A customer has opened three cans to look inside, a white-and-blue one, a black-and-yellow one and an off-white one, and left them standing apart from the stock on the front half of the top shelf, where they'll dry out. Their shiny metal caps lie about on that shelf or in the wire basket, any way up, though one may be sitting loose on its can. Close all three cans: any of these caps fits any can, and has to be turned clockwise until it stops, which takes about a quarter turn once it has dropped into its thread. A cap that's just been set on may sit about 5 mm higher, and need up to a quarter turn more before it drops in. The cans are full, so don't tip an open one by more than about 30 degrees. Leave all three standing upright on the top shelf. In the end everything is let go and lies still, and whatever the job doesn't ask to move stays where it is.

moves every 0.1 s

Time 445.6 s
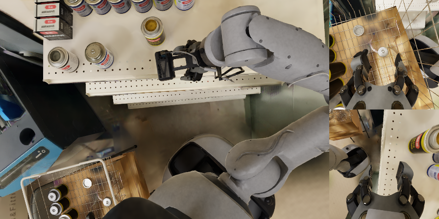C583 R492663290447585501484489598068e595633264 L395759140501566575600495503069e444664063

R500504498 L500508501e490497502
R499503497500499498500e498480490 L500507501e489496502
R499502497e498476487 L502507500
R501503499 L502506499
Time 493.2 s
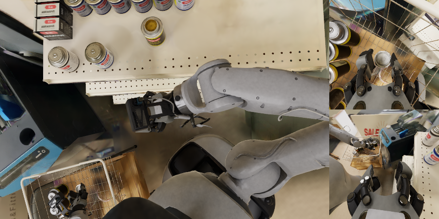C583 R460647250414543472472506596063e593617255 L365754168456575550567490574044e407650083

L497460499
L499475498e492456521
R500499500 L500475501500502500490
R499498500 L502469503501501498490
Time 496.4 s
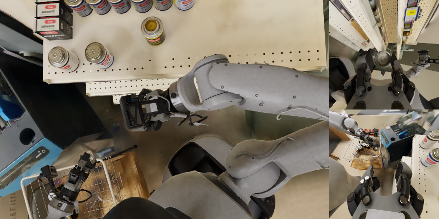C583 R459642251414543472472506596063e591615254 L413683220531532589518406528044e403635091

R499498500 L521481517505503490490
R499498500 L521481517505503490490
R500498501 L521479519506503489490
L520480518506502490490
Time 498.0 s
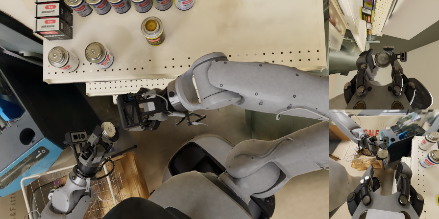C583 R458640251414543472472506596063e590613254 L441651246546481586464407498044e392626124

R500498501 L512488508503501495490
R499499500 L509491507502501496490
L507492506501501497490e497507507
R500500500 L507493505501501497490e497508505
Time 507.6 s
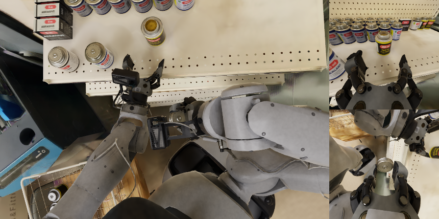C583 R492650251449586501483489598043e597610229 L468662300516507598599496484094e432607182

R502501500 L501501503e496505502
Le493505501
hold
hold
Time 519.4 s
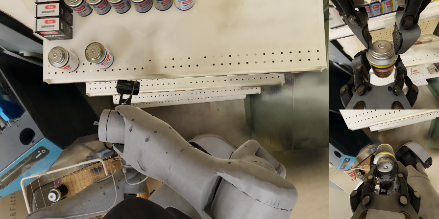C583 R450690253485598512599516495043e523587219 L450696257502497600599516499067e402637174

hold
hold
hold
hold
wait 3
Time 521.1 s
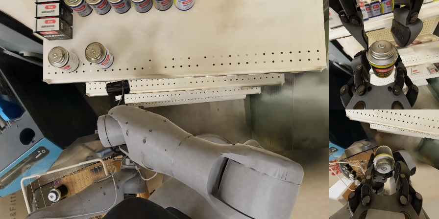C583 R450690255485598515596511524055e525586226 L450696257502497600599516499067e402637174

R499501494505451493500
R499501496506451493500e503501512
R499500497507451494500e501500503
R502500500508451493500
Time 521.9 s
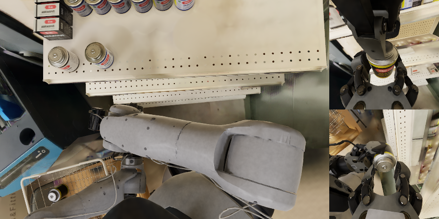C583 R450690253483598514516488598055e528587235 L450696257502497600599516499067e402637174

hold
hold
hold
R500500500500500500460
R500501500500500500460
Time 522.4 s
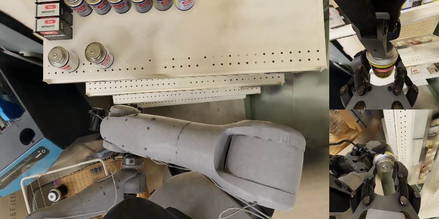C583 R450690253483598514516489598044e528587235 L450696257502497600599516499067e402637174

R500501501500500500460
R500501501500500500460
R500501501500500500460
R500501501500500500460
R500503501498514502490
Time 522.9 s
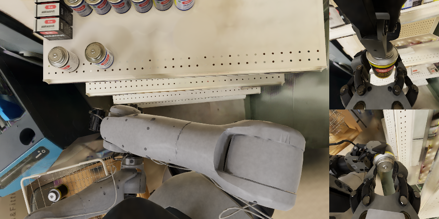C583 R450691253483598514520489597043e527587235 L450697257501498600599516499067e402637174

R500502500495528503490
R501501499495532504490
R501500500494532503490
R501500500494532503490
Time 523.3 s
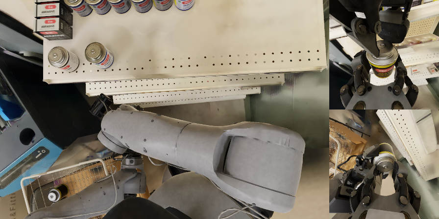C583 R450691252485598513562499579043e527587234 L450697257502498600599516499067e402637174

R500500500494532504490
R500501500495532504490
R501500500495531503490
R502499500496529501490
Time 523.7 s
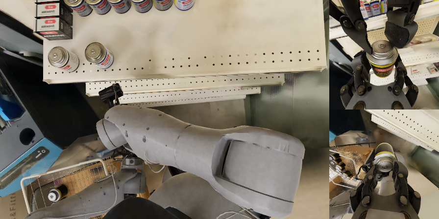C583 R450691253486598512590508543044e527587233 L450697257502498600599516499067e402637174

R500500500500500500490
R500500500500500500490
R501500499498507500490
R501500500499504500490
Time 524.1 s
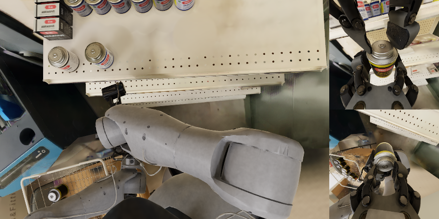C583 R450690253486598512592508538043e526587232 L450697257502497600599516499066e402637174

hold
hold
R500501500500500500525
R500501500500500500525
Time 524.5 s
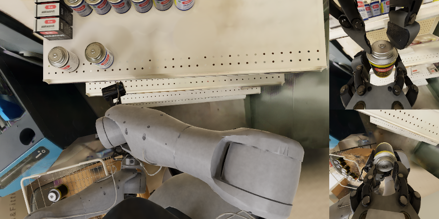C583 R450690253486598512592508538053e526587232 L450697257502497600599516499066e402637174

R500500499500500500523
R500500498500500500506
hold
hold
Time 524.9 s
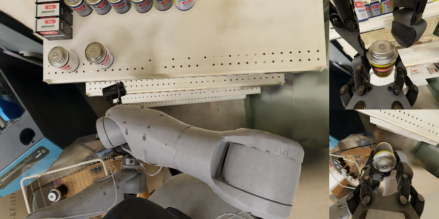C583 R450691253486598512592508538067e527587232 L450696257502497600599516499066e402637174

hold
R504486498
R508473497
R516471495500498501500
R524475495499497501500e530493477
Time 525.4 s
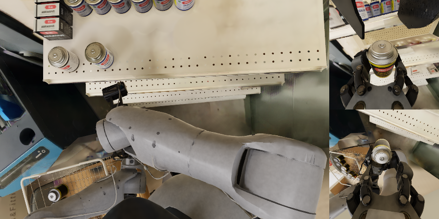C583 R455682251487598511591508540067e534585229 L450696257502497600599516499066e402637174

R531479494e532494472
R520486500
R521491498500498500500 L501494502
R530494495500496499500 L503487505499501499490
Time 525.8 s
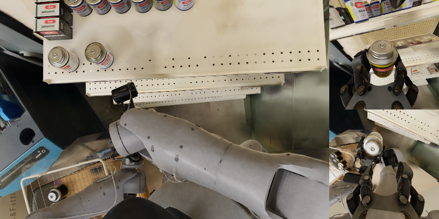C583 R465677250487599511590507542067e544584223 L450695257502498600599516499066e402636174

R536493494499496500500e536502482 L504482506499502497490
R524495495e523502481 L503487504
R525493499500498500500 L503485505500501499490
R531491498500496500500 L505481508499501498490
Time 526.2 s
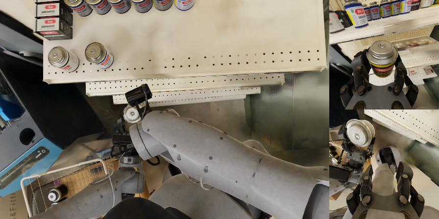C583 R477675249487599510588506547067e555585218 L451690260504499600599513497066e404630172

R535489497499495500500 L507473510499502497490e510472496
R522492497499496500500 L505481506e510477499
R521489500499494500500 L507480507500502499490
R528486502499491500500e530512496 L508477509499502498490
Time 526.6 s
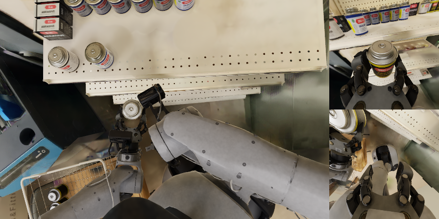C583 R488671249488599508584505555067e568588218 L453682263506500600599509494066e407621171

R531483503499490501500e535515495 L509470512499502498490
R525483506500488500500 L510468514499502497490
R518483508500485501500 L511467516499502497490
R511487507500488501500 L508472514
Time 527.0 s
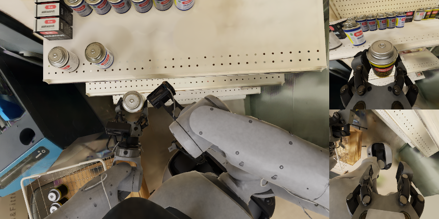C583 R498665251488599506572505569067e578593218 L457670269509502600599506491066e410613168

R507490507500489502500 L508474518500501499490
R505492508501486502500 L510475522499501498490
R503494506501488502500 L510476520501501498490
R502496504501489502500 L510481523500502498490
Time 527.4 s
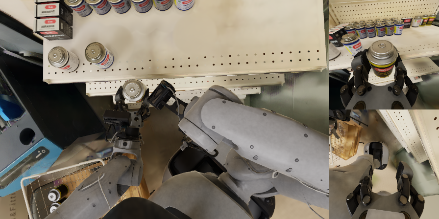C583 R500663254485599506558504581067e583596222 L460662276510503599599503490066e413609168

R502496505501486502500e506504503 L510486529
R502497504501488502500e504503501 L508485526
R502497503502489501500 L509490527500501499490
R502498502502487501500 L510494532499502498490
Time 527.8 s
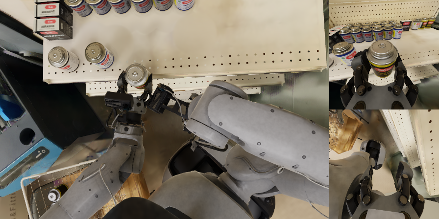C583 R501662256482598505542503591067e585597223 L463657287512504599599501488066e418609172

R501498501501488501500 L508495529
R500498499501488501500 L508497529499501499490
R500498499502486501500e503502499 L510499533
R500498498501488501500e501500495 L509498529
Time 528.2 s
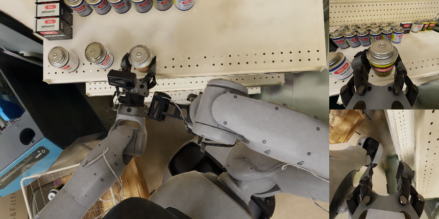C583 R501661255480598503524502597067e587599226 L466656300514505599599500486066e422612179

R499500499502489501500 L509500529500501499490e509515517
R497501497502487501500 L510502533e510518519
R497501496502488500500 L508501529499501499490
R495503495502488500500e496497500 L509504527
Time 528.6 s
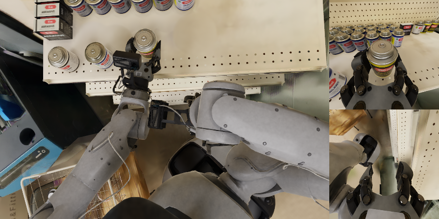C583 R500661254478598503507499600067e587599227 L469657311515506599599499485066e427617186

R492505495502487500500e493494498 L507506527
R493505496502489499500 L507509525499500499490
R496503498501494499500 L503507514e501517509
R495504497500495499500 L501508509e497517507
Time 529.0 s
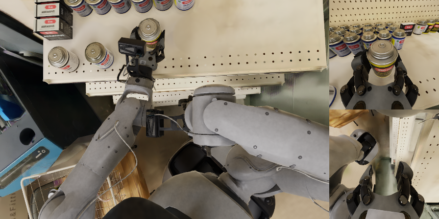C583 R498662253478598503495496600067e585598226 L472659319516507599599499484066e430622191

R493504497501494500500 L501510508
R493504497501494500500e491493496 L501512508
R494504497500495499500e490493494 L503511506
R496504499500497499500 L501509505
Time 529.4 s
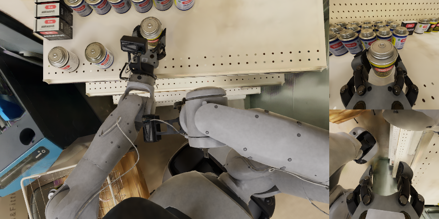C583 R495664251478598502487495599067e582596226 L472662321515507599599498485066e431627193

R496503500501497500500 L501507504e497513503
R496502500501497500500 L501507504e495513503
R497502498500497499500 L500506503
R497502498500497499500e494496496 L499505504
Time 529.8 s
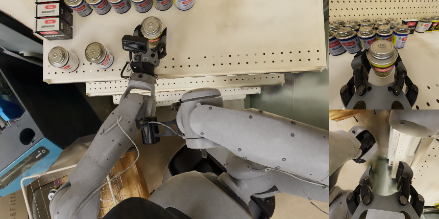C583 R494665251479598502482495598067e581595227 L472665323515506599599498485066e430631195

R497501499e494496495 L501505503
R498501501 L501504502
L501503501e496507500
Le496506500
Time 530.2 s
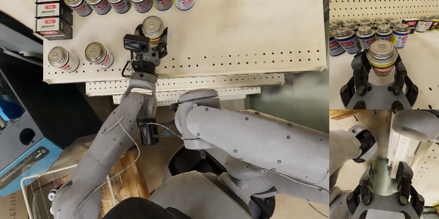C583 R493665251479598502481494598067e580594226 L473666324516506599599499484066e430633195

hold
hold
hold
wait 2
L500501500499501499529
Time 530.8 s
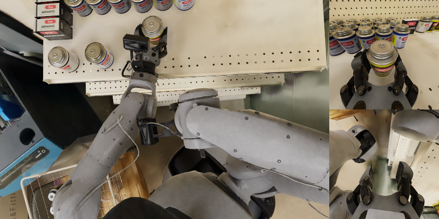C583 R493665251479598502481494598067e579594226 L473666324516506599599498484067e430634195

L500501500499501500529
L500501500500500500525
L500501499500500500507
L501501499
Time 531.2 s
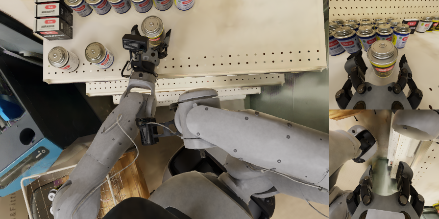C583 R493665251479598502481494598067e579594226 L472666324516507599599498484094e429633195

hold
hold
L497498486
L495496472
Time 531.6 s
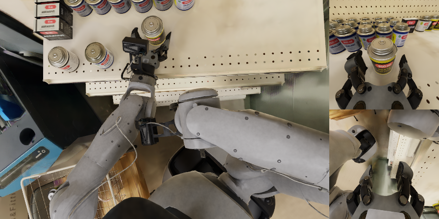C583 R493665251479598502481494598067e579594226 L472666322516507598599498484094e428633194

L493493465
L493494464
L492494464
L494496476
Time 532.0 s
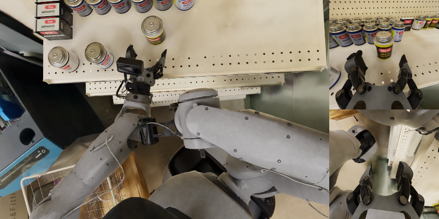C583 R493665251479598502481494598067e579594226 L469664307516507598599498484094e418626185

L489496478501498500500
L481496474501496500500
L478496470500495500500
L485497480500497500500
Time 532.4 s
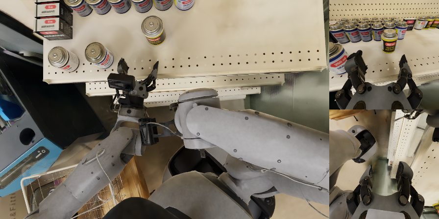C583 R493665251479598502481494598067e579594226 L463663297511506599599498489094e411624178

L482499484501497500500
L473500482501495500500
L467501479500493500500
L478501486500495500500
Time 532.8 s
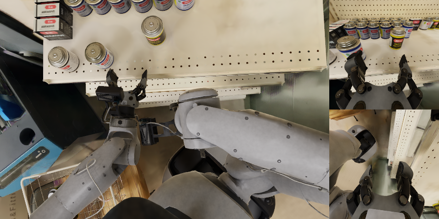C583 R493665251479598502481494598067e579594226 L454662290505505600600498495094e407623172

L477502489501496500500
L470503488501495500500
L464505487500493500500
L475504491500495500500
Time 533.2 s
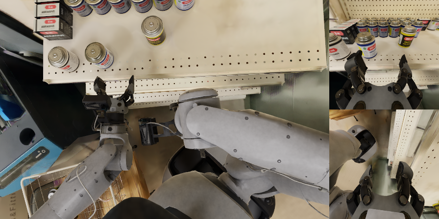C583 R493665251479598502481494598067e579594226 L443663285498504600600498503094e402623166

L480503494500497500500
L480503495500497500500
L481503495501497500500
L485502496501498500500
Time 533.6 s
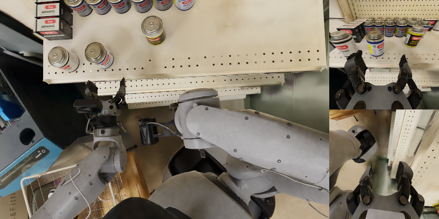C583 R493665251479598502481494598067e579594226 L435664283494503600600498506094e400624163

L488503497500498500500
L490502497
L492502498
L493502498500499500500
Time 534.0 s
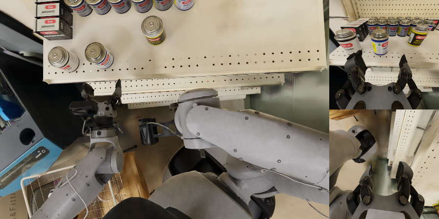C583 R493665251479598502481494598067e579594226 L432665282492503600600498508094e399624161

L494501499
L493501499500498500500
L493501498
L494501498
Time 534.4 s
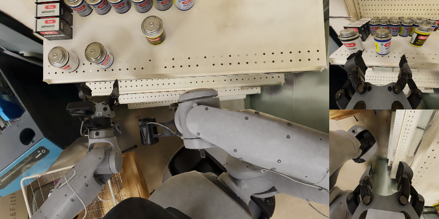C583 R493665251479598502481494598067e579594226 L430665282491503600600498509094e399624160

L497501499
hold
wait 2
L500502508
L500503516
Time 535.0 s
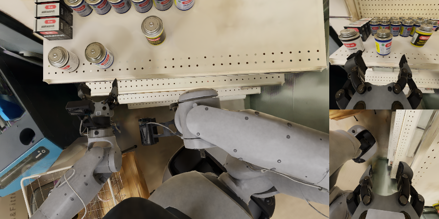C583 R493665251479598502481494598067e579594226 L429665283490503599600498510094e399625161

L499506526
L500506531
L500503520
L500501518
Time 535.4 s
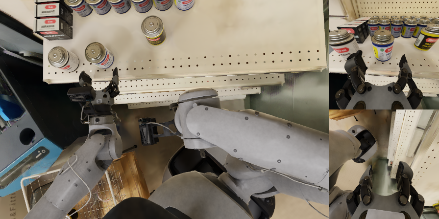C583 R493665251479598502481494598067e579594226 L428667293490503599600498510094e402627168

L499501521
L499501521
L500501512
L500500510
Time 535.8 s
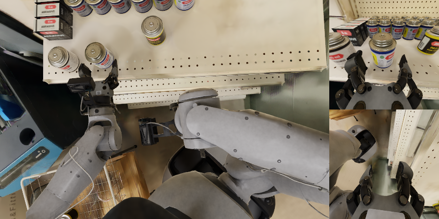C583 R493665251479598502481494598067e579594226 L428667299490503599599498510094e404628172

L500500511
L500500511
L500500509
L501500507
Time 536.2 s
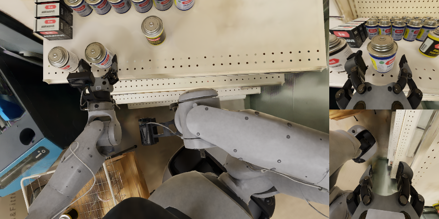C583 R493665251479598502481494598067e579594226 L427667303490503599599498510094e406629175

L500500507
L501501507
L500500506
L501500506
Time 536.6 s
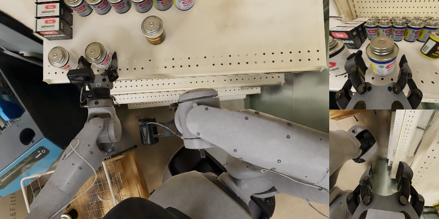C583 R493665251479598502481494598067e579594226 L427668305490503599599498510094e407630176

L500500504
hold
hold
hold
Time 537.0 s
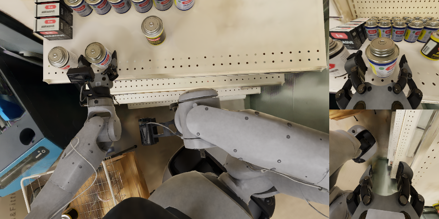C583 R493665251479598502481494598067e579594226 L427668306490503599599498510094e407630177

L501500500500500500460
L501500500500500500460
L501500500500500500460
L501500500500500500460
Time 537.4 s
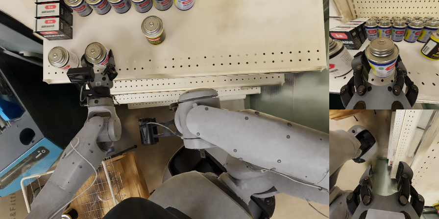C583 R493665251479598502481494598067e579594226 L427668306490503599599498510067e407630177

L501500500500500500460
L500500500500500500460
L501489491
L503478483
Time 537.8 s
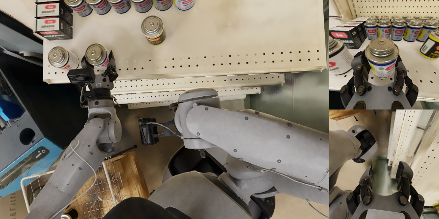C583 R493665251479598502481494598067e579594226 L428667303490505599600498510067e406629175

L505474474502501501490
L506476469503501502490
L507482466503501502490
L505486478
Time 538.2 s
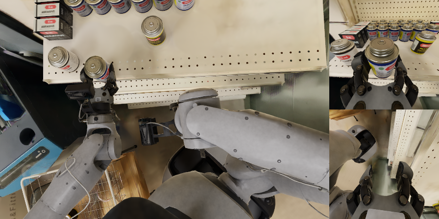C583 R493665251479598502481494598067e579594226 L431661293491503600600499509067e403623167

L506493478502501501490
Re498498494 L508498471502502501490
Re498498493 L510501465503503502490
L504501476
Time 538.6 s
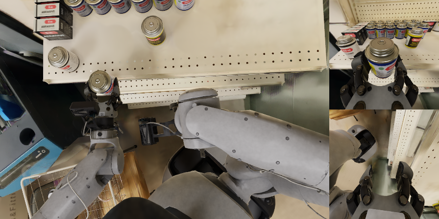C583 R493665251479598502481494598067e579594224 L434661282494501600600501506067e400622161

R493502500501496500500 L505507479502501502490
R486504500502494500500 L508512476502501503490
R483506499502493499500 L511519471501502502490
R489504499501495499500 L507512480
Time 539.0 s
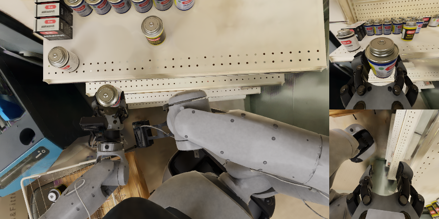C583 R488667251479598503475492596067e574591227 L439667272497499600600503503067e398625158

R486506500502494498500 L506516485501501502490
R478508501503491498500 L508522485503501503490
R474510500504489498500 L511532482501502503490
R483507499502492499500 L508522487
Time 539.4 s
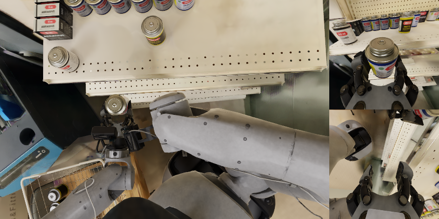C583 R480669251480598505464488592067e566588230 L442676266498498600600507502067e396630160

R483507499502492498500 L507521489501501502490
R478508500503491498500 L508525489503502503490
R475510499504489498500 L511535487501502503490e504518517
R484508499502492499500 L506523491e506508515
